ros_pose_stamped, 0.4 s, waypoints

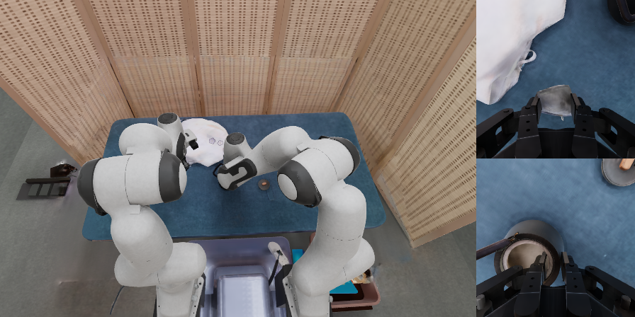R 431 46 56, -2 2 -100, -77 -63 1, 17. L 474 281 124, 0 0 -100, -79 -61 0, 35. Camera -159 49 1166, 54 -2 -84, 0 -100 2
right_pose: {position: {x: 0.4306, y: 0.0462, z: 0.0557}, orientation: {x: -0.904, y: 0.428, z: 0.015, w: 0.004}}
right_gripper: {position: 0.0175}
left_pose: {position: {x: 0.4736, y: 0.2810, z: 0.1243}, orientation: {x: 0.897, y: -0.442, z: 0.001, w: 0.001}}
left_gripper: {position: 0.0348}

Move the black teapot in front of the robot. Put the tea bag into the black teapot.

right_pose: {position: {x: 0.4302, y: 0.0428, z: 0.0544}, orientation: {x: -0.902, y: 0.432, z: 0.000, w: 0.000}}
right_gripper: {position: 0.0001}
left_pose: {position: {x: 0.4736, y: 0.2810, z: 0.1242}, orientation: {x: 0.897, y: -0.442, z: 0.001, w: 0.001}}
left_gripper: {position: 0.0000}
